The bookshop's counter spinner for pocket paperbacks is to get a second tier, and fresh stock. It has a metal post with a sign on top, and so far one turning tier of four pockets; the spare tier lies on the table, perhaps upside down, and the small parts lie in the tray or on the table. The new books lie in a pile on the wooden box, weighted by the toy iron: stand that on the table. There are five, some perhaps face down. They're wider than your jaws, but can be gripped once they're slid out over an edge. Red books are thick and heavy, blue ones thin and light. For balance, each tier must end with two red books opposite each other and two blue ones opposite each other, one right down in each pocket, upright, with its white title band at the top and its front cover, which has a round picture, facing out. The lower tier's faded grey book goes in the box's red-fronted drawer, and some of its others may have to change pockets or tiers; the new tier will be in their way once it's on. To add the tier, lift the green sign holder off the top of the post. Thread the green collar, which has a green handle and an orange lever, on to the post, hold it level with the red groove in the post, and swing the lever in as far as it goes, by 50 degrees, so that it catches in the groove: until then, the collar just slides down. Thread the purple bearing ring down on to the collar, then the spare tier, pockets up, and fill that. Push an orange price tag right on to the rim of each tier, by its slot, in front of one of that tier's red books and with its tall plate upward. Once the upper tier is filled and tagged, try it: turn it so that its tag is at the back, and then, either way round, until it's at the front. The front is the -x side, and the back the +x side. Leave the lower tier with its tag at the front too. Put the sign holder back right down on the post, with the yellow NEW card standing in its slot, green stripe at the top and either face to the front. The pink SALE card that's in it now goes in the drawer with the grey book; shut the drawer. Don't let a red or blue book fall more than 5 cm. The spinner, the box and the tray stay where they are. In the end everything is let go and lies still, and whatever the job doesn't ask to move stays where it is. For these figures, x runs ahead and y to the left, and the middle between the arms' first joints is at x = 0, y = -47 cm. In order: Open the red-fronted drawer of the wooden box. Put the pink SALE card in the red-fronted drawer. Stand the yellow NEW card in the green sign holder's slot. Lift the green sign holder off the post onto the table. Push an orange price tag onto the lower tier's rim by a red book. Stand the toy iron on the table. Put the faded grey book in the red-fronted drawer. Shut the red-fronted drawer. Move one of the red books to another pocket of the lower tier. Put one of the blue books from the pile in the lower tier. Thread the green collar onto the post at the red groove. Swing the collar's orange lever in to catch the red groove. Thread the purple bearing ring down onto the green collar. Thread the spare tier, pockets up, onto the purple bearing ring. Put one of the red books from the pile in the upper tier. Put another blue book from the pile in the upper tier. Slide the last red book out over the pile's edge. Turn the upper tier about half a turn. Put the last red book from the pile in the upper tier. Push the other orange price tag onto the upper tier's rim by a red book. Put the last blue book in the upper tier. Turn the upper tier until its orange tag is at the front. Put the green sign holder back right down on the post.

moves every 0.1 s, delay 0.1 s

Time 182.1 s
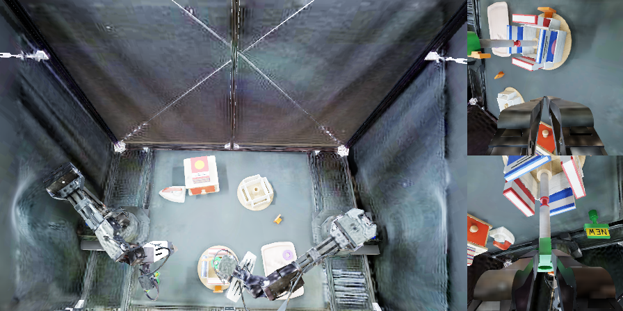C563 R498752267442576530453499412012 L453759283557582509581443512000

R500502500
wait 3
R500509500
R500518500
R500525500
R500526500
R500527500
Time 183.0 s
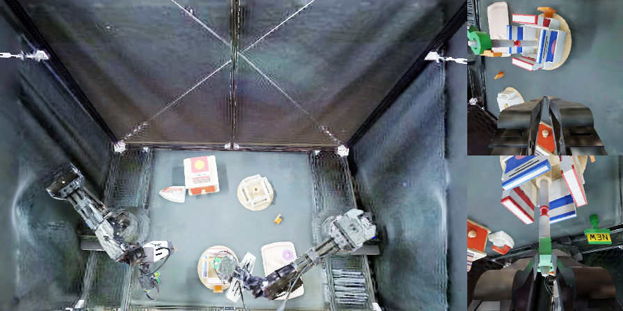C563 R498758267442576530453499412012 L453759283557582509581443512000

R500527500
R500525500
R500523501
R500517500
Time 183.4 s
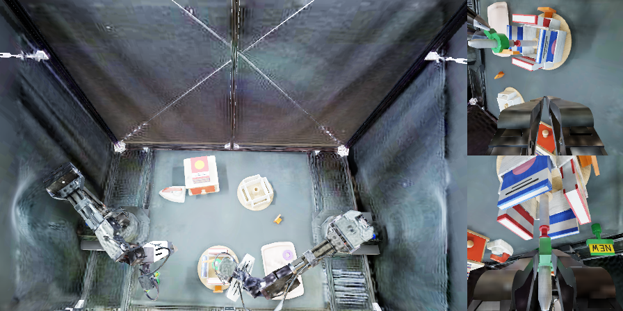C563 R498767267442576530453499412012 L453759283557582509581443512000

R500515501
R500512501
R499510500
R500510500
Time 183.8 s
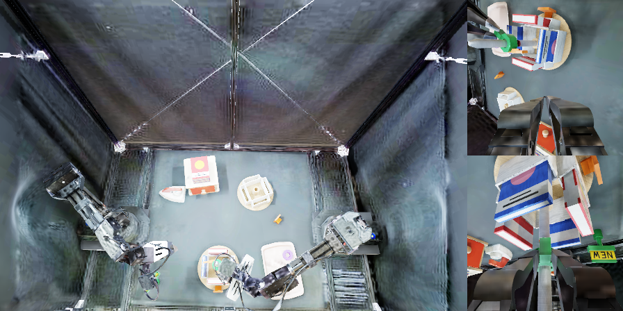C563 R498772267442576530453499412012 L453759283557582509581443512000

R500508501
R500507500
R500508500
R500506501
